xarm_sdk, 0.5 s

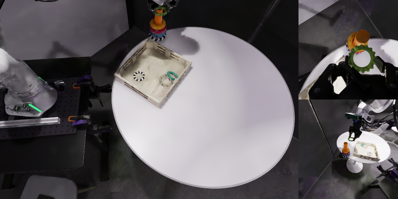R 587 339 223, -4 37 -93, 99 12 1, 67. Camera 469 -437 826, 4 45 -89, 100 -8 0
arm.set_servo_cartesian([587.5, 338.9, 223.1, 179.7, -21.6, 97.1])
arm.set_gripper_position(645)

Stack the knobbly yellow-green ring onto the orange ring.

arm.set_servo_cartesian([589.9, 382.0, 225.7, 180.3, -21.9, 107.6])
arm.set_gripper_position(471)
